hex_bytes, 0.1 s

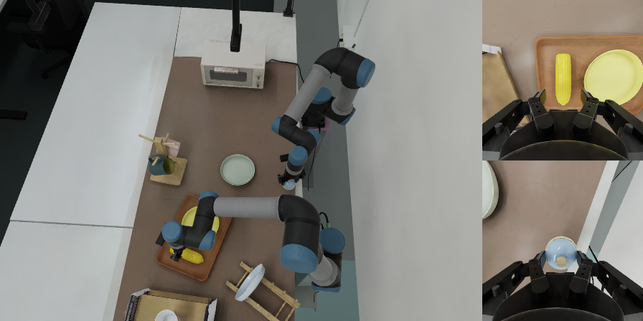R 251 1572 674, 0 100 -1, 98 0 21, 57. L -247 1521 329, 0 100 -1, 37 1 93, 66. Camera 1663, 0 89 45, 100 -1 0

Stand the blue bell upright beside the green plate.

8666857CB800800800CBE80080080080080080038A
